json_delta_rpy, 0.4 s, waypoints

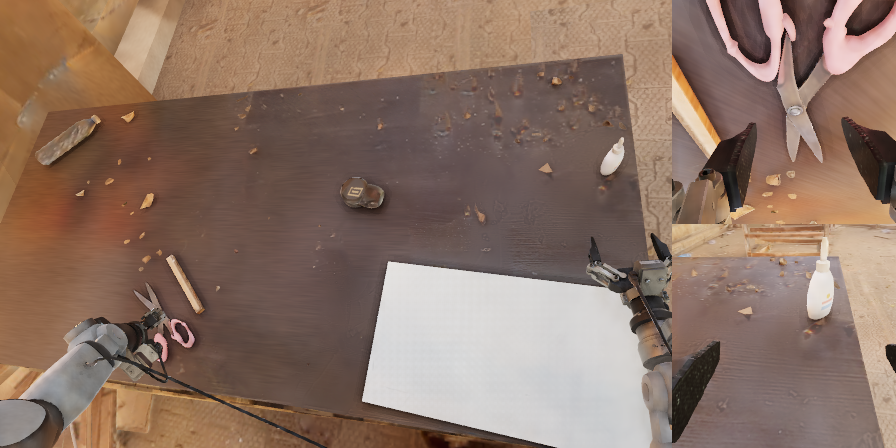R 538 -217 103, 96 12 -27, 12 -99 -2, 100. L 301 816 59, 36 38 -85, -72 70 0, 55. Camera 162 14 1018, 37 32 -87, 14 -95 -29

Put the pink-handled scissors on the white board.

{"left": {"position": {"x": 21.8, "y": 24.0, "z": -35.5}, "rotation": {"roll": 0.1, "pitch": -0.1, "yaw": -0.4}, "grip": 0.52}}
